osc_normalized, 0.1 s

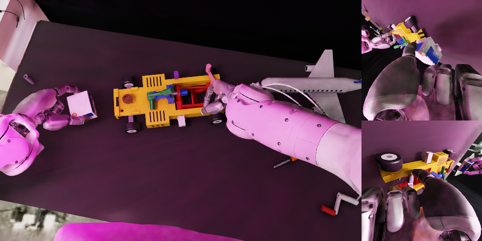R 503 -22 55, -22 42 -88, -91 25 34, 4, tips -41 -90 193, -41 -100 192, -26 -78 97, -6 -81 91, 13 -87 80. L 427 311 105, 23 -50 -83, 82 56 -11, 63, tips -57 63 195, -59 140 196, -28 80 95, -8 83 91, 11 89 80. Camera 220 2 802, 30 5 -95, 16 -99 0

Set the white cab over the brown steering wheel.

[0.000, 0.000, 0.000, 0.000, 0.000, 0.000, 0.91, 0.000, 0.000, 0.000, 0.000, 0.000, 0.000, 0.000, 0.000, 0.000, 0.000, 0.000, 0.000, 0.000, 0.000, 0.000, 0.068, -0.115, 0.024, 0.007, -0.007, -0.069, 0.57, 0.000, 0.000, 0.000, 0.000, 0.000, 0.000, 0.000, 0.000, 0.000, 0.000, 0.000, 0.000, 0.000, 0.000, 0.000]
